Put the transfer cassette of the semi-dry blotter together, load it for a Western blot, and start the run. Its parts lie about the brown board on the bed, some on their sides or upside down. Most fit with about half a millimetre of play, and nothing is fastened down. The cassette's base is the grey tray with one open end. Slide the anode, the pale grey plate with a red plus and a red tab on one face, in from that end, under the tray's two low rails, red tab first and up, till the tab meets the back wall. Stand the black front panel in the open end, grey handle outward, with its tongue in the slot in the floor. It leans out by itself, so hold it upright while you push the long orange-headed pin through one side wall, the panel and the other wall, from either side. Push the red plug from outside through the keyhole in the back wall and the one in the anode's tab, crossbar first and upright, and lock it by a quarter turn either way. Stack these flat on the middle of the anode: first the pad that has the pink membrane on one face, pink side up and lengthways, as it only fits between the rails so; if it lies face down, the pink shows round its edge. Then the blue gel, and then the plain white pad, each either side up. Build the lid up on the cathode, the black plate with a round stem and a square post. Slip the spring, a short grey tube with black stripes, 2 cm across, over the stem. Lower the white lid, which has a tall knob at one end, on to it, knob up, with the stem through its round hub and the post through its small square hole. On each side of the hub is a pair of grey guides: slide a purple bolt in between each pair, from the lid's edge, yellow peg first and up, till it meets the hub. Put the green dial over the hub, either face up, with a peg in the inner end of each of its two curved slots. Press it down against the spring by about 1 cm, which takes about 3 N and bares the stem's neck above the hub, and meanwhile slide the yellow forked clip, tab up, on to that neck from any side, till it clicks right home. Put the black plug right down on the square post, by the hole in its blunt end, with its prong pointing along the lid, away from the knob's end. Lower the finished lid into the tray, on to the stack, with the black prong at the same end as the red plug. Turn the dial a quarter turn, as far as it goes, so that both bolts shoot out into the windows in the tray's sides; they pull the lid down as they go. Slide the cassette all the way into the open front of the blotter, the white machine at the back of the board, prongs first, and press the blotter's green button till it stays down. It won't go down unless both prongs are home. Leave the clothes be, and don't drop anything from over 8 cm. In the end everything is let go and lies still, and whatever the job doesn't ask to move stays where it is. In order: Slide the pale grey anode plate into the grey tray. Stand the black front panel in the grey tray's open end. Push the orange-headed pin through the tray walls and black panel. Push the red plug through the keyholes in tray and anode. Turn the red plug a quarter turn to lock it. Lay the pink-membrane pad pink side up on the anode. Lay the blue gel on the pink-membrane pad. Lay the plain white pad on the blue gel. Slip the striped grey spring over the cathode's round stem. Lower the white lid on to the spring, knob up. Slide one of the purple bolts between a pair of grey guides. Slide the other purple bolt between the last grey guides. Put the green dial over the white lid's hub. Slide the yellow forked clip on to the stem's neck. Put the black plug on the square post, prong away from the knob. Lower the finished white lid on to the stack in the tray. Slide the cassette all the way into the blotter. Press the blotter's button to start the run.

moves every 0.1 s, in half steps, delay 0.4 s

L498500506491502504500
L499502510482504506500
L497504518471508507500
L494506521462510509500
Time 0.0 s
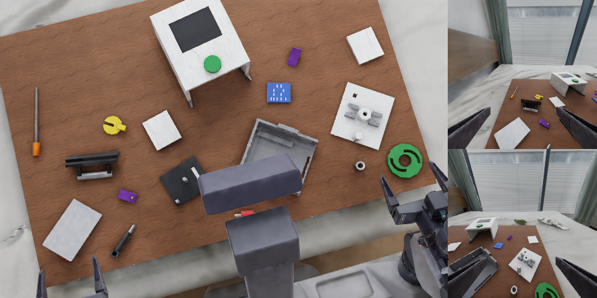C582 R592772275476542587596500526095 L431766231475537589596498527095

L493508527461512508500
L492512529459512508500
L494518529459514506500
L490518530461514506500
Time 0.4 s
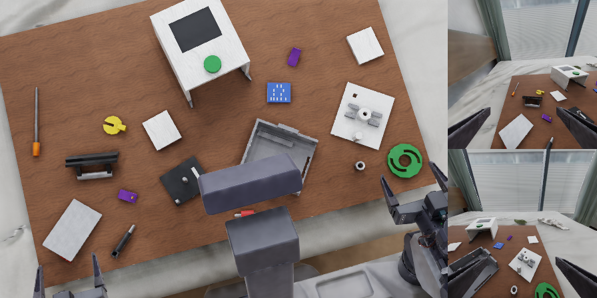C582 R592772275476542587596500526095 L430766233476547585597507523095

L493518525468512504500
L495518519473510499500
L496518515477508500500
L486516513479502503500
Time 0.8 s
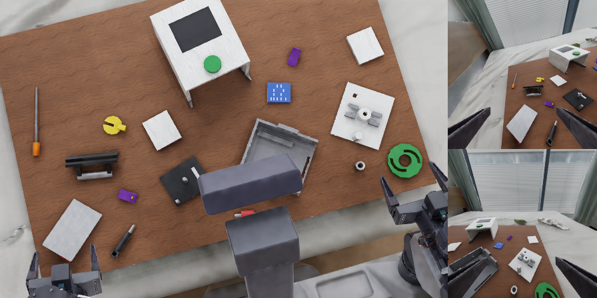C582 R592772275476542587596500526095 L428767240480568571598520509095

L498524522471516500500
L493528527465518501500
L489538532465518499500
L490544530468518497500
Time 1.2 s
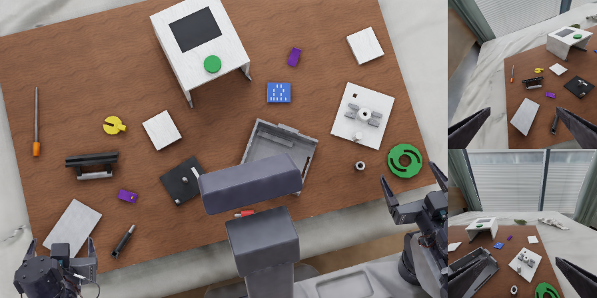C582 R592772275476542587596500526095 L427770243483577561597523499095

L480558511484516490500
L472568497503516482500
L460564481506504485500
L458562470506500487500
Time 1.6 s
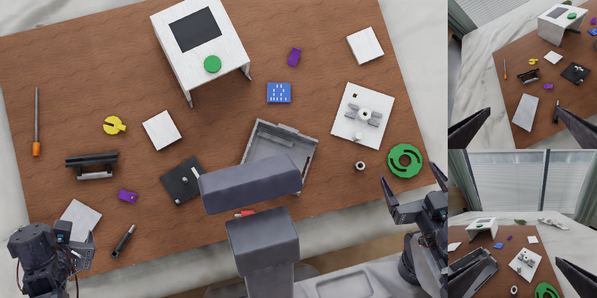C582 R592772275476542587596500526095 L425775249488588546595523480095

L461562467506504487500
L460568458504502485500
L471550469501498488500
L471550467501496488500
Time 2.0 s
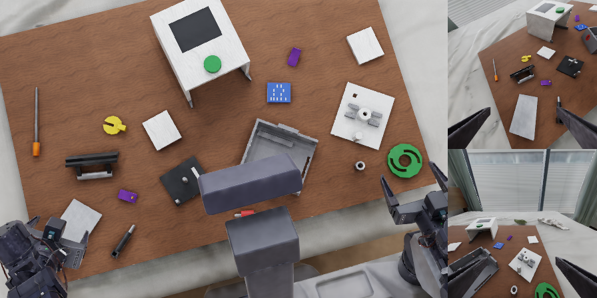C582 R592772275476542587596500526095 L421786249504586552593515467095

L473554468507506488500
L468566458505502483500
L478550467500498484500
L484544475502500484500
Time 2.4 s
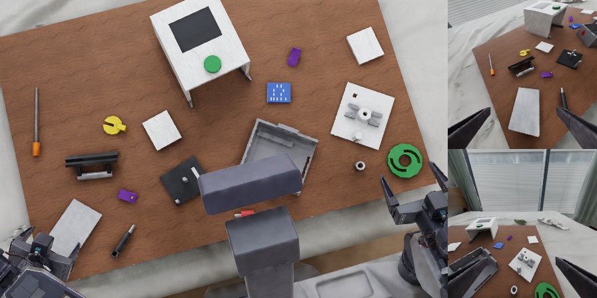C582 R592772275476542587596500526095 L416795243511583554593511464095

L486540482507504488500
L484542481506502485500
L486534484504502486500
L489528487503500488500
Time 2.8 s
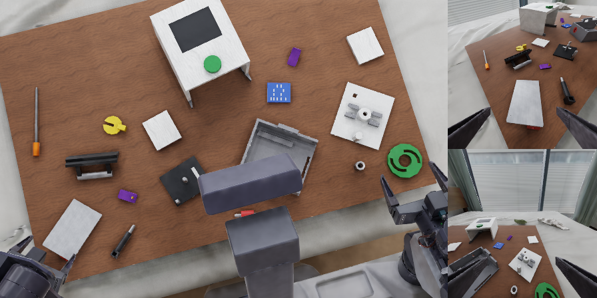C582 R592772275476542587596500526095 L411805238520580556591506458095

L492522492505500491500
L495514495502498494500
L497512497502500494500
L499512502504502493500
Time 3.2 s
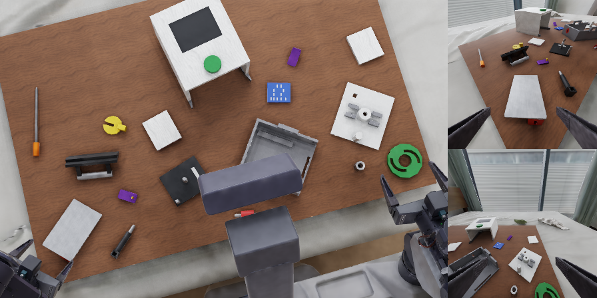C582 R592772275476542587596500526095 L409811235528576558589503454095

L501514502505502491500
L503516503506504491500
L501512502504502493500
L502506501
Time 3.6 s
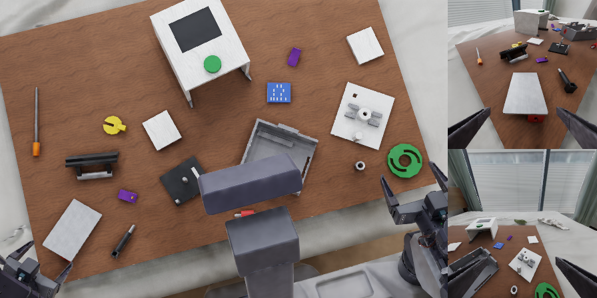C582 R592772275476542587596500526095 L408814234531574559588501452095

hold
hold
hold
L507510512
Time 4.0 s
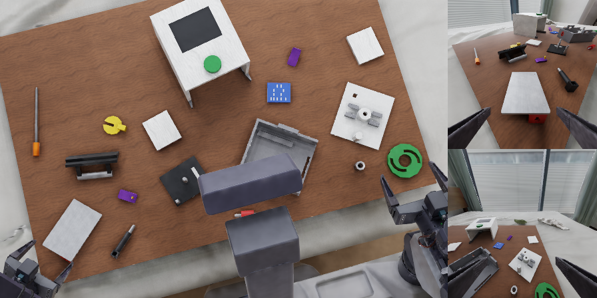C582 R592772275476542587596500526095 L408817234535571560587499451095

L512518518
L517518515
L513516512
L510514511
L510512509
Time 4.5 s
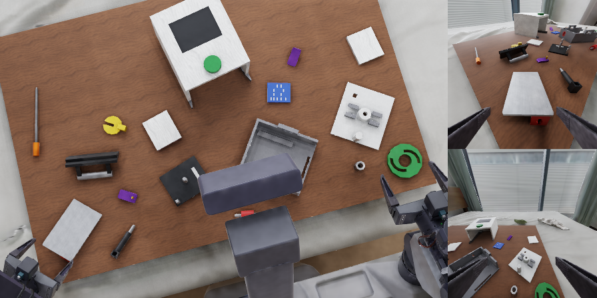C582 R592772275476542587596500526095 L408818236535571561587499451095

L510512509500502500500
L509508506
L507508504
L507510506
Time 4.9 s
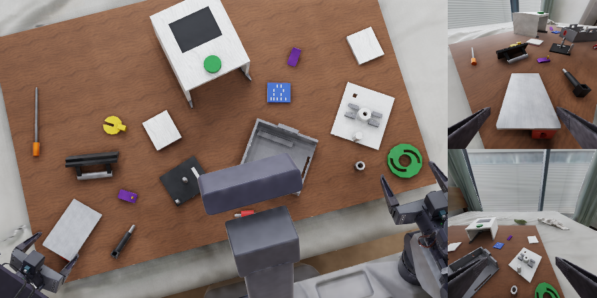C582 R592772275476542587596500526095 L410821239535571561587499451095

L505508503
L506504500
hold
hold
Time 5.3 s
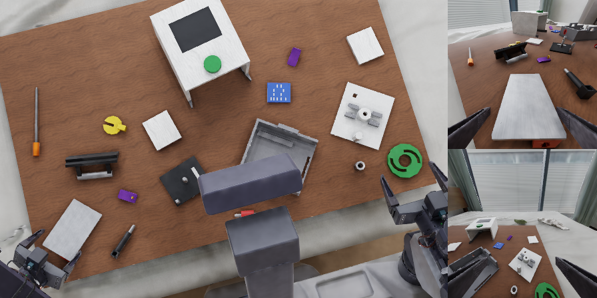C582 R592772275476542587596500526095 L411822241536570561587500450095

hold
L501502498501498498460
L500500500500498500460
L500500500500498500460
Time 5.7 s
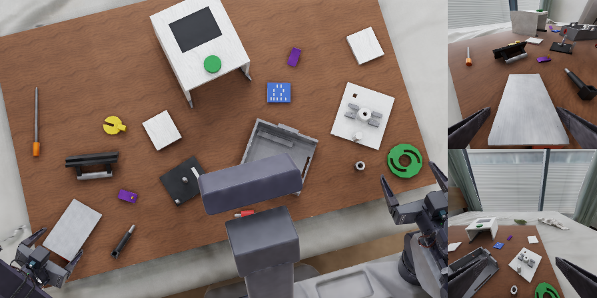C582 R592772275476542587596500526095 L412823241536570561586500450095

L500500500500500500460
L500500500500500500460
L500500500500500500460
hold
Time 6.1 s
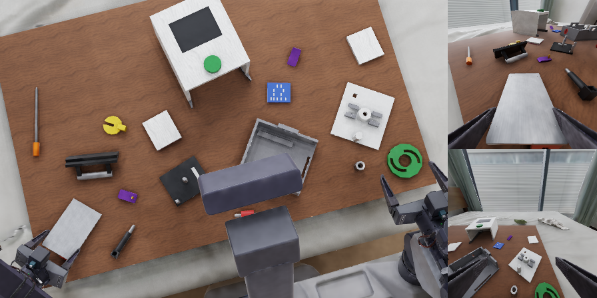C582 R592772275476542587596500526095 L412823241536570562587499450078

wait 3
R497496505493498496500 L498480501
R493492511484496490500 L498460501
R492492523473496484500 L497460505491492495490
R494496529468496481500 L495470509482486491490
R493504535462494479500 L507474512476486487490
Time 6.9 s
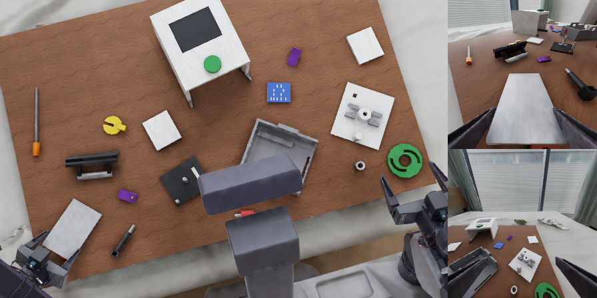C582 R592772275476543587596500527095 L412823240536571561587498450078

R492510537462494479500 L514470518477486486490
R498516545462494481500 L523466523477486486490
R500514529475502487500 L514476518488492493490
R488516528474496489500 L518476519488494493490
